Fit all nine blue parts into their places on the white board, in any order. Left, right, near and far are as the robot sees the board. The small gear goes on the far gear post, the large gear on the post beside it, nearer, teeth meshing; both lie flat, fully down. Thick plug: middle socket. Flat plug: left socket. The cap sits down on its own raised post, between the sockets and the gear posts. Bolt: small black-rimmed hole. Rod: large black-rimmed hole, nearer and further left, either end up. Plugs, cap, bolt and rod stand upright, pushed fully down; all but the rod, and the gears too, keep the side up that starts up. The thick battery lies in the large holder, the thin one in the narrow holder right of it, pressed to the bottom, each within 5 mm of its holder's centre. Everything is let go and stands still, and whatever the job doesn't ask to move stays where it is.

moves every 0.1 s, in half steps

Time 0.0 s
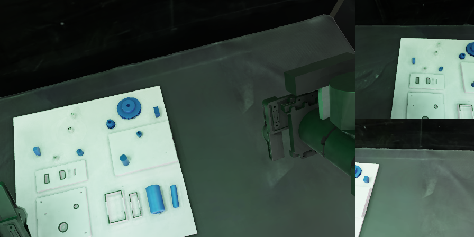C565 R539633306475566571594500533073 L423634265478568570595501530073

L515504510496500499500
L533508521493500497500
L553524531485500494500
L564546535476498491500
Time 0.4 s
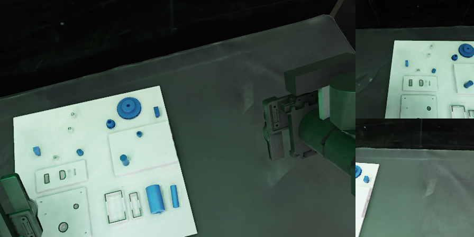C565 R539633306475566571594500533073 L429633269480569569596501526073

L558558528473496492500
L557558526471494491500
L559556524469492491500
L564556528469492491500
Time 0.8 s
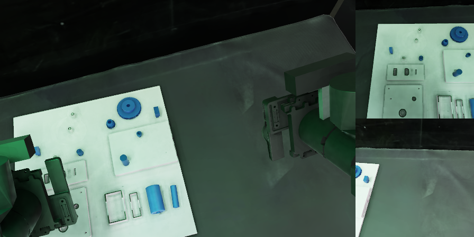C565 R539633306475566571594500533073 L440640273484580558597501525073

L569562526467494490500
L569566520466494489500
L565560516467494490500
L568562513466494489500
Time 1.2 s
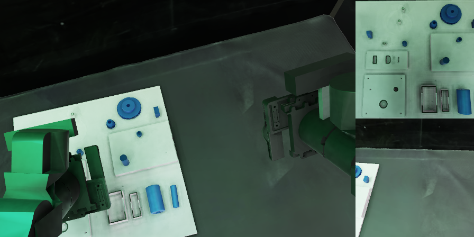C565 R539633306475566571594500533073 L451648276488589544597501524073

L570562512466494489500
L570564512467494490500
L573568506467496490474
L575570500468496488474
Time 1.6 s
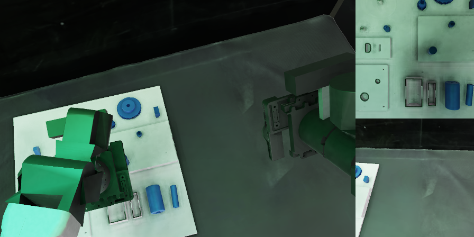C565 R539633306475566571594500533073 L461655278490595529597503525049

L580572498466496487488
L560556495474496490509
L557556491478496490500
L552554487480496490500
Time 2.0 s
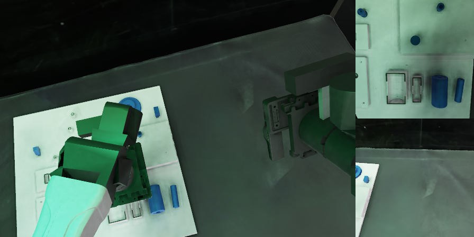C565 R539633306475566571594500533073 L469662278493598519597502525047

L554554488479498492500
L552556487479498492500
L542550486482498496500
L533542487486498497500
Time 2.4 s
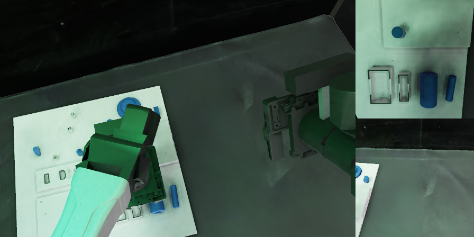C565 R539633306475566571594500533073 L475667278495599514597501525047

L528540487489498496500
L526540488489498496500
L525544486488498498500
L522548482485498499500
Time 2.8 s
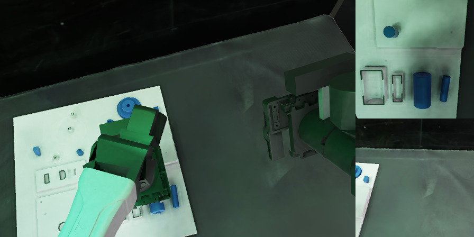C565 R539633306475566571594500533073 L478668278496599516597500525047

L522552481485498499500
L519552479485498499500
L515548476485498501500
L510546474485498501500
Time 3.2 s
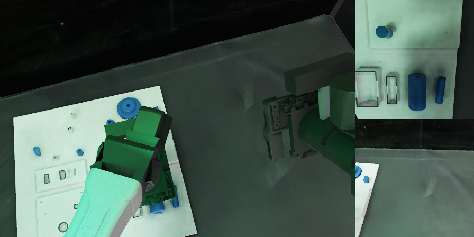C565 R539633306475566571594500533073 L480669279497599516597499525047

L507544475485498501500
L505544476485498501500
L505540476485498501500
L507540477485498501500
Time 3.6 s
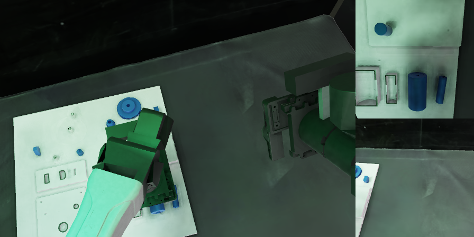C565 R539633306475566571594500533073 L480671278496599515597500526047

L505534481487500501500
L505522487492500499500
L503508493
hold
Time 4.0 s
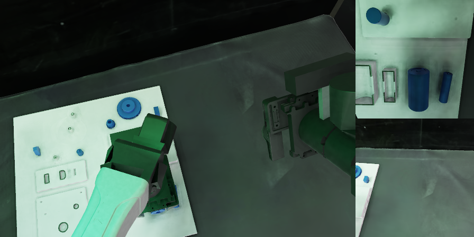C565 R539633306475566571594500533073 L481675275496599509597501526047

hold
hold
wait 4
L495514513
L493528523
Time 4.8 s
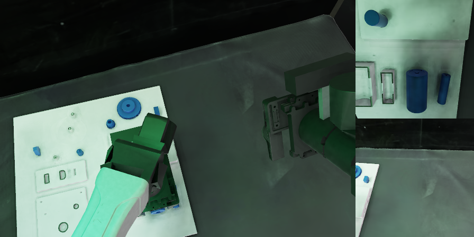C565 R539633306475566571594500533073 L481675276497599511597500526047

L492534522
L490538520
L490532520
L487524523
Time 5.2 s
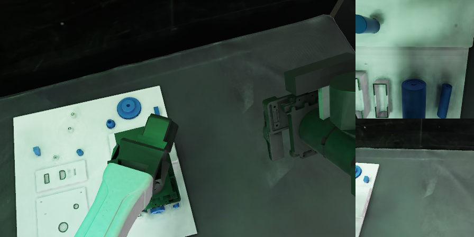C565 R539633306475566571594500533073 L481681278496599510597501526047

L487518523
L487514523
L490510522
L491508524
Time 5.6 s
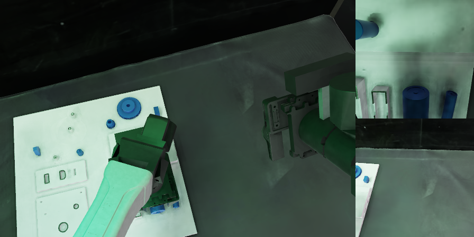C565 R539633306475566571594500533073 L480684279496600509597502526047

L492508527
L491508529
L491504524
L492500522
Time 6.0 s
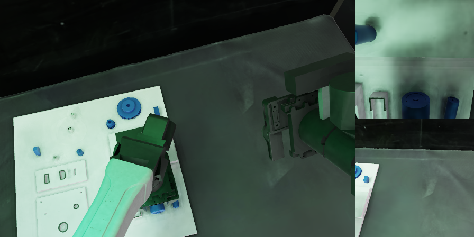C565 R539633306475566571594500533073 L480685280496600508597502526047

L492496521
L492496521
L492496521
L492496521
L494496515
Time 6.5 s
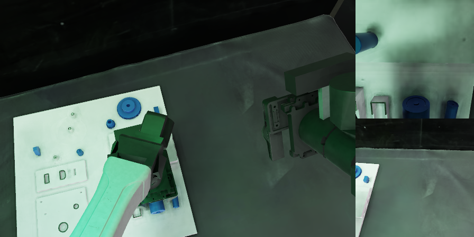C565 R539633306475566571594500533073 L480685282496599510597501526047

L497498507
hold
hold
hold
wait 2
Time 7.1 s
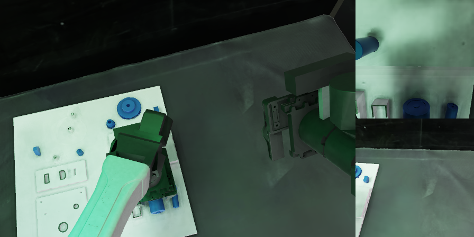C565 R539633306475566571594500533073 L479685282497599510597501526047

L500500500500500500460
L500500500500500500460
L500500500500500500468
L500500500500500500472
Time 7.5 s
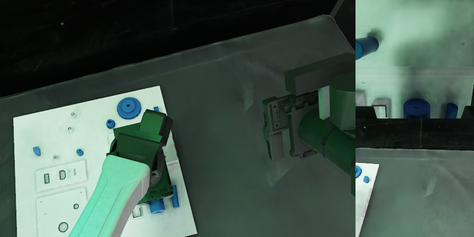C565 R539633306475566571594500533073 L479685282497599510597501526029

L500500500500500500472
L500500500500500500472
L500490500
L500480500
L491468496496500499490
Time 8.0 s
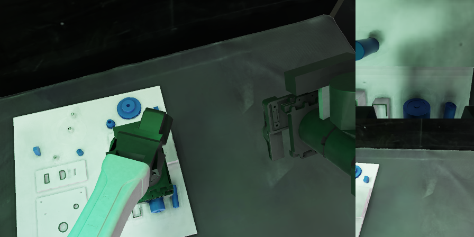C565 R539633306475566571594500533073 L479684283497599510597501526029

L481460493494500498490
L457454488489502496490
L440450484484502496490
L432460481485502494490
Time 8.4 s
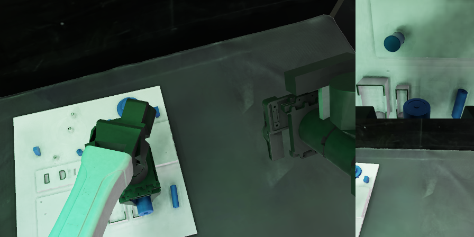C565 R539633306475566571594500533073 L472676280498600502596502527029

L440474484489504496490
L452486480489506496490
L473488486493506495490
L481496488495506496490
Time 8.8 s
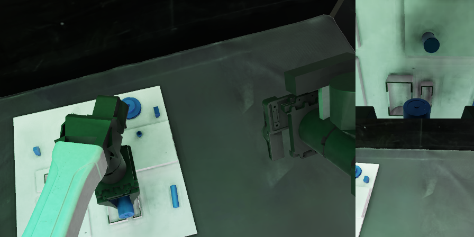C565 R539633306475566571594500533073 L464674279499600497597501526029

L481500488497504497490
L478502485
L480504484
L487508484
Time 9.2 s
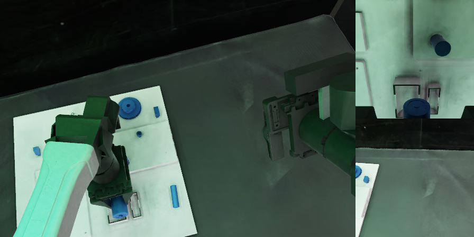C565 R539633306475566571594500533073 L461674278500600496597501525029

L492510486
L493512489
L490514488
L488514487
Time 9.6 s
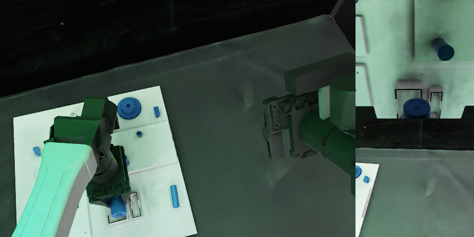C565 R539633306475566571594500533073 L460676279501600497597500525029

L490512486494500500490
L495510485494502500490
L499508485
L499508485
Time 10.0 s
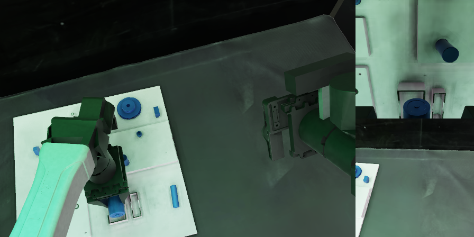C565 R539633306475566571594500533073 L459676279501600497597500524029

L499508485
L499508485
L499508485
L500506489
